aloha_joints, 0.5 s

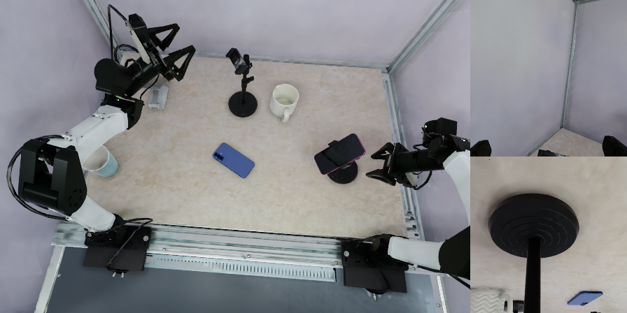R joints -13 82 59 -63 -28 98, 260 -377 126, 17 45 -88, -94 34 -1, 60. L joints -12 97 65 58 39 -25, 449 199 396, 56 -76 33, -83 -55 13, 91. Camera -39 38 883, 36 2 -93, 7 -100 1
[-0.205, 1.694, 1.136, 1.011, 0.677, -0.438, 0.99, -0.220, 1.426, 1.031, -1.098, -0.490, 1.708, 0.65]

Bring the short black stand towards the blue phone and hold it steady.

[-0.205, 1.694, 1.136, 1.012, 0.677, -0.438, 1.00, -0.210, 1.432, 0.991, -1.038, -0.536, 1.754, 0.66]
